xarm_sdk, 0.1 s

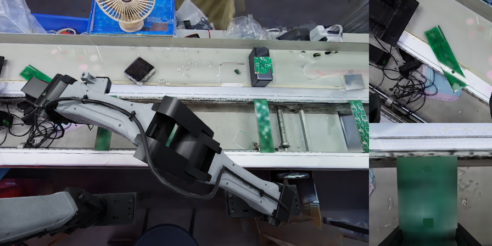R 277 223 130, 32 -1 -95, -5 -100 0, 43. L 326 453 338, 45 25 -86, 51 -86 2, 95. Camera 57 5 682, 31 -4 -95, -4 -100 3
right.set_servo_cartesian([277.3, 222.6, 130.2, -179.9, -18.7, -2.9])
right.set_gripper_position(376)
left.set_servo_cartesian([326.0, 453.0, 337.8, 178.8, -30.7, 31.0])
left.set_gripper_position(818)

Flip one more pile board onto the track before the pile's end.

right.set_servo_cartesian([277.4, 224.8, 133.0, -179.5, -18.7, -3.0])
right.set_gripper_position(285)
left.set_servo_cartesian([323.7, 458.9, 339.8, 180.1, -30.2, 31.1])
left.set_gripper_position(824)
